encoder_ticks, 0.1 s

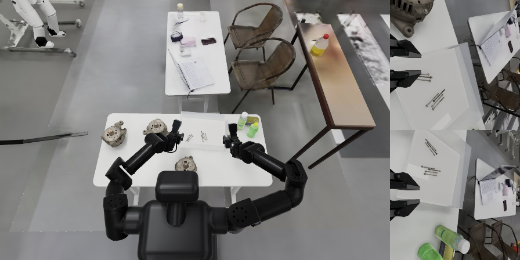R joints -87 -70 109 -112 -104 16 -34, 524 -284 213, 70 11 -71, 15 -99 0, 18. L joints -46 21 -53 -84 70 48 36, 583 16 146, 65 -26 -72, -40 -92 -2, 24. Camera -107 -46 1430, 49 -3 -87, -1 -100 3
1055,1252,3293,769,868,2224,1666,18,1529,2281,1440,1095,2841,2595,2462,24

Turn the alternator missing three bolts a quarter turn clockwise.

1055,1252,3293,769,868,2224,1666,18,1624,2405,1488,956,2865,2553,2503,38
